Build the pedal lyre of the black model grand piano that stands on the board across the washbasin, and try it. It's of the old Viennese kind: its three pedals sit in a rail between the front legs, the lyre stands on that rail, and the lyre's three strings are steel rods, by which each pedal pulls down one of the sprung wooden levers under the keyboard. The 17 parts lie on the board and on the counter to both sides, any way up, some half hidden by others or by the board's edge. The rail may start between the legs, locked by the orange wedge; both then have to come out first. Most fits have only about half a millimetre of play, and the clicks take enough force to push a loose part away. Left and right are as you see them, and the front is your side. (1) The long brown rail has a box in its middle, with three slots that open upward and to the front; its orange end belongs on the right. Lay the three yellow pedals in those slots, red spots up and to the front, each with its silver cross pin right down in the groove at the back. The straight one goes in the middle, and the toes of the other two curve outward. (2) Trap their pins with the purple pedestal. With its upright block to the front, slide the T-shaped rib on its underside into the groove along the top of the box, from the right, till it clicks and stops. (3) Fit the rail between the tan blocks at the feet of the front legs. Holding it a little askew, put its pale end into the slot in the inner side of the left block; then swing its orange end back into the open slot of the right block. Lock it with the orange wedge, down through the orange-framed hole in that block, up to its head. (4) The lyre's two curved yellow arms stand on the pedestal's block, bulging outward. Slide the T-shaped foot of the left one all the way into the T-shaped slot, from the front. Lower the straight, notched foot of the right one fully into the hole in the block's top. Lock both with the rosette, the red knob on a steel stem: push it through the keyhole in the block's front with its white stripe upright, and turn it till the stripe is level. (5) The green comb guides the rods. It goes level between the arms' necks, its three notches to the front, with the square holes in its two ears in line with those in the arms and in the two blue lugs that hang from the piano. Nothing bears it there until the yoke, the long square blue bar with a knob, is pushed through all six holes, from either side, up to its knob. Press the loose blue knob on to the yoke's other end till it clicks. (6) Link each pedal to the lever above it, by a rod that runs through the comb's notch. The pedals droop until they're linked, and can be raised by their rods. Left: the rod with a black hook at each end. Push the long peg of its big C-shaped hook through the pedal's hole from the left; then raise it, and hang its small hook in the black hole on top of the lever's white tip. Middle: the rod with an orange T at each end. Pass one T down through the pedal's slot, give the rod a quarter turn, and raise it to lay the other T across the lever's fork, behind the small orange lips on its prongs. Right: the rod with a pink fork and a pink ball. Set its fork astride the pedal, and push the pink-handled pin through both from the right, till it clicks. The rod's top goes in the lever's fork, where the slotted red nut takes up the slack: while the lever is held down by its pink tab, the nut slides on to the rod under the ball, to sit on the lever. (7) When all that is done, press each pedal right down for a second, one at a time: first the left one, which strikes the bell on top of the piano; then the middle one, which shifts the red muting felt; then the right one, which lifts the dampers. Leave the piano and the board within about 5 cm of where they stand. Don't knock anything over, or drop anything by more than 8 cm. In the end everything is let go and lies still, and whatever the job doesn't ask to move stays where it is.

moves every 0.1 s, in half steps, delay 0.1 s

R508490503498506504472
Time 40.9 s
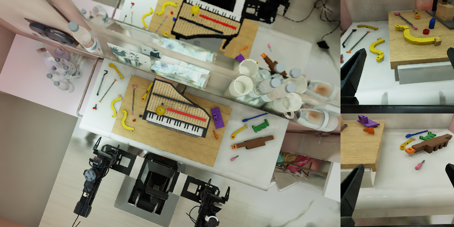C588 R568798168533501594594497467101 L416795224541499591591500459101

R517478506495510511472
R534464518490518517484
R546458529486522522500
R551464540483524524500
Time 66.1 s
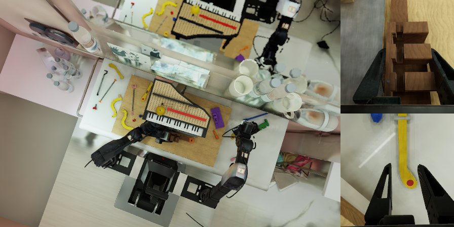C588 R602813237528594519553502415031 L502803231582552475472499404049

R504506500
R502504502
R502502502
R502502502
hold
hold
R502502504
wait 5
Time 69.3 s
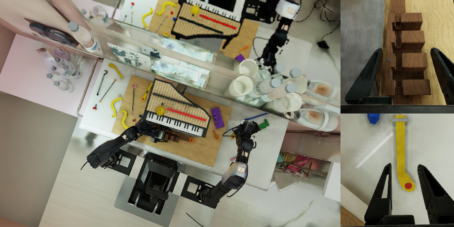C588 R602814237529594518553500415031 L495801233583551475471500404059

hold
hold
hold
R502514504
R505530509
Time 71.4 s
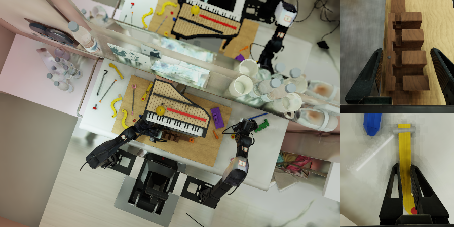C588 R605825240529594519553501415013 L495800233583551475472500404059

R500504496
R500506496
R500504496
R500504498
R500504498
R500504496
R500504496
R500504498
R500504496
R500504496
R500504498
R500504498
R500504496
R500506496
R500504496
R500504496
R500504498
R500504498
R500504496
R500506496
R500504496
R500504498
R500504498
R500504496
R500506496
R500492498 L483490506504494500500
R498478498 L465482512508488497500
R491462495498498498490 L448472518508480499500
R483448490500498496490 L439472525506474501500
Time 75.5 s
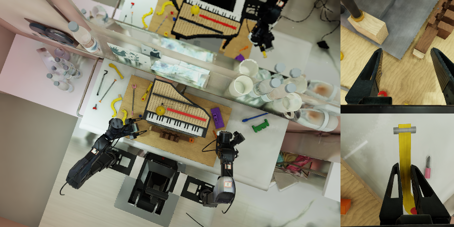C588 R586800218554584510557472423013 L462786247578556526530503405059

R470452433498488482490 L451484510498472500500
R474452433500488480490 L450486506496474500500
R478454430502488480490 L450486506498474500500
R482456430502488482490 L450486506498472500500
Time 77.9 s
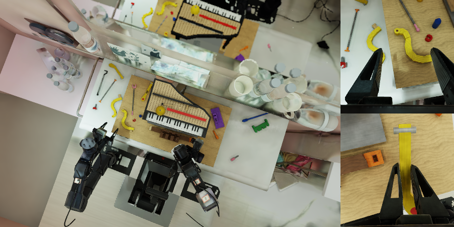C588 R534790218537584539587484454013 L423778245539558571588499452059

R451518508497492506490
R436518507495490513490
R423518511496486515490
R452514506497492506490
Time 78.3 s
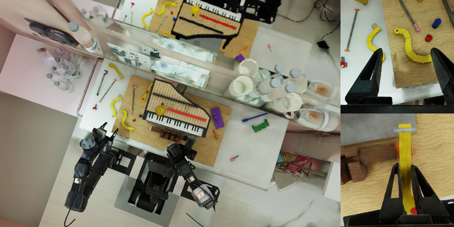C588 R523793221527587540591490459013 L423778245539558571588499452059

R456516501496492504490
R452516500497492508490
R448514500497492508490
R456512501497494506490
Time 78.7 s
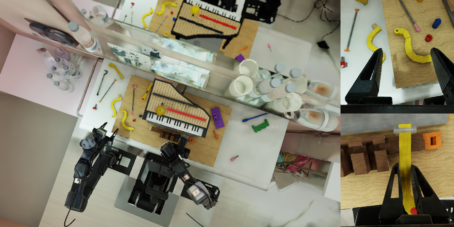C588 R514795221521589540593495465013 L423778245539558571588498452059

R464512498497494506490
R479510496
R484506498
R484504498498498502490
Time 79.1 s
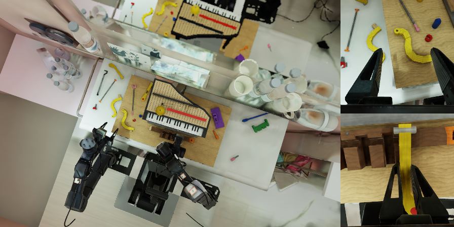C588 R508797222516590540594497467013 L423778245540558571588498452059

R481506496498496502490
R483506496498496502490
R481506496
R481504496498496504490
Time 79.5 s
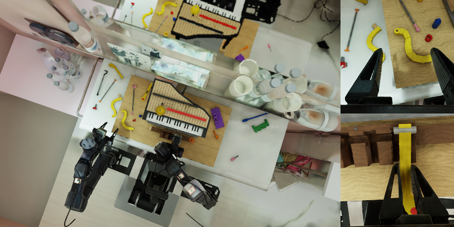C588 R505798222514591540595499469013 L423778245540558571588498452059

R485504496
R494502499
R496500498
R498500498
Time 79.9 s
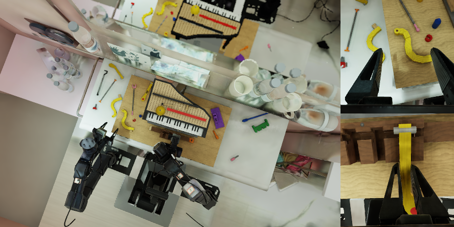C588 R503798222512591540595500470013 L423778245540558571588498452059

hold
R500500496
R500500496
R500500496
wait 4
R500500496
R504500496500496498490
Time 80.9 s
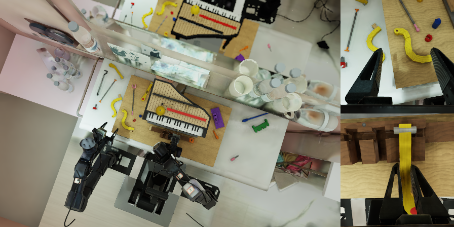C588 R503798222512591540595500470013 L423778245540558571588498452059

R507500495
R505496495
R504496498
R502496500
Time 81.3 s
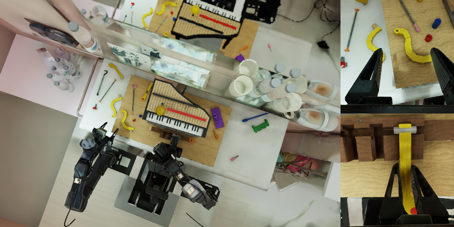C588 R504799221512591539596499472013 L423778245540558571588498452059

hold
hold
hold
hold
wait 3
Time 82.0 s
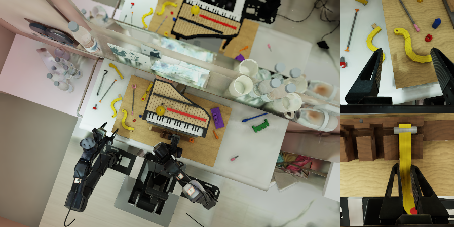C588 R504798221512591540596499472013 L423778245540558571588498452059

hold
R502506502
R503510506498502500490
R500508504
R502508504
R502512502
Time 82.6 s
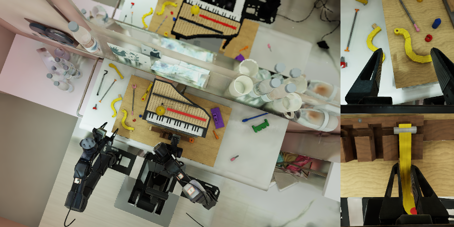C588 R504799221512591539596499472013 L423778245540558571588498452059

R500516502
R502518502
R502516502
R502510502
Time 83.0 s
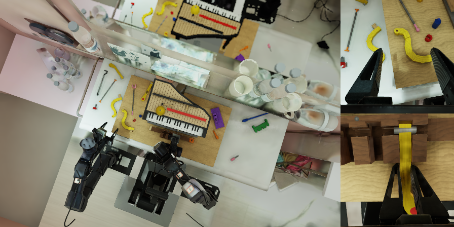C588 R504803221513591539596499472013 L423778245540558571588498452059

R500508500
R500510500
R500506502
R502504500
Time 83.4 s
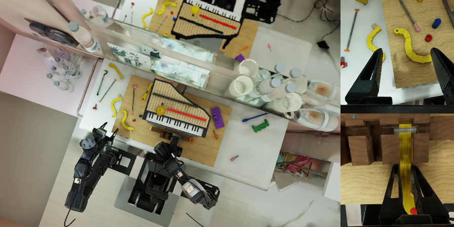C588 R504804221512591539596499472013 L423778245540558571588498452059

R500504500
R500504500
R500504500
R500504502
R500504502
R500504502
hold
hold
R500504502
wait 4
R500502500500500500514
R500500500500500500507
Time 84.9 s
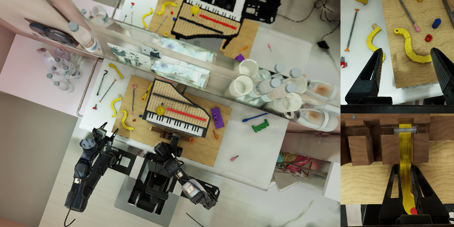C588 R504804221512591539596500472014 L423778245540558571588498452059

hold
hold
R498496496
R495492495
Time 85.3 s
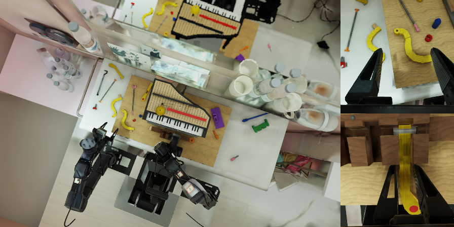C588 R504804221512591539596499471020 L423778245540558571588498452059

R495482491
R494472487
R492468485
R490468485
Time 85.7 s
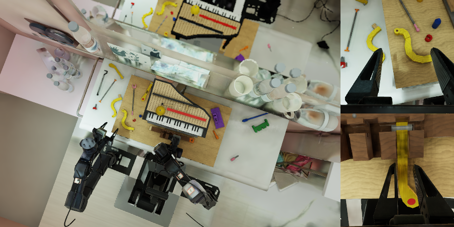C588 R504799219512591539596499471020 L423778245540558571588498452059

R491482491
R494494497
hold
hold
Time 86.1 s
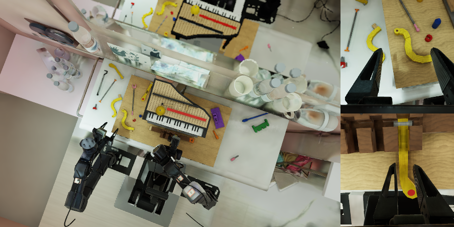C588 R503797218512591539596500471020 L423778245540558571588498452059

hold
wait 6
R494498503500492500500 L498498516496494500472
R488498503502484502500 L498496534492488499472
R483498508506478501500 L499494557486482498485
